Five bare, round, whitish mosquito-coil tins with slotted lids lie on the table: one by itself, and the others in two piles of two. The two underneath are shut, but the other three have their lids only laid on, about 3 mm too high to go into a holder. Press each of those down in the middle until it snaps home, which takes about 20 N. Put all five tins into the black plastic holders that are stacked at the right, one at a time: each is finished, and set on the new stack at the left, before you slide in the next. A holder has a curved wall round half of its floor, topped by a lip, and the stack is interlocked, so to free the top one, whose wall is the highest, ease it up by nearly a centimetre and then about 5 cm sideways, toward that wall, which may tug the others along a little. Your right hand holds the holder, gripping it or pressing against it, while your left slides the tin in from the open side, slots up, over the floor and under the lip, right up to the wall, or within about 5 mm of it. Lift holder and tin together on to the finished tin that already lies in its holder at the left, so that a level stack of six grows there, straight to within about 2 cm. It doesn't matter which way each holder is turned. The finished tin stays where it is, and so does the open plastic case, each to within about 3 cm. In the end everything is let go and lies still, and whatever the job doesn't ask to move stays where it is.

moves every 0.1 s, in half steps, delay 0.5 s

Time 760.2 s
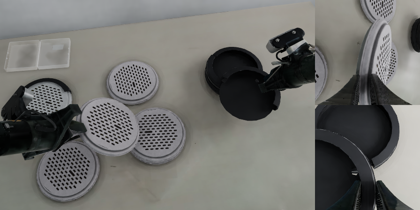C559 R566651357476587544588501548019 L458640318549574545570435530014

R493542450 L544486505505486493490
R495538455 L549488499505486491490
R495540455500502500490 L560490493503484490490
R495540453 L560490491505486491490
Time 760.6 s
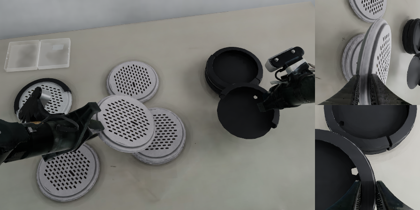C559 R564657345475587543588502547019 L469638318550571549566432532014

R496540461498502500490 L563494483502484488490
R496536471 L564500479504486488490
R497534477 L558500481502486488490
R499536480 L557500474502484488490
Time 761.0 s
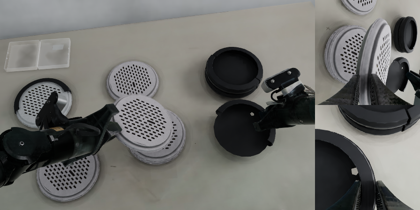C559 R563662339475586544589502546019 L478637316551569552561429534014

R499536482494502501490 L557498468502484486490
R498532486494502501490 L551500471502486486490
R498526486494500501490 L548506465500486486490
R498520486 L549510459500488488490
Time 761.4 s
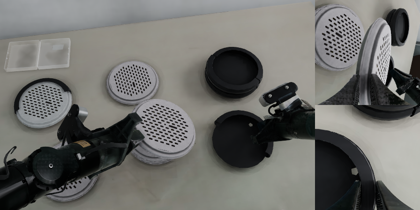C559 R563666335476586545589501546019 L489636310554565554554425538014

R498516486 L545512460503490492490
R497516483494500501516 L535528457501490496490
R497518483494500501516 L527538454499488496490
R497518483494500501512 L520540461498488498490
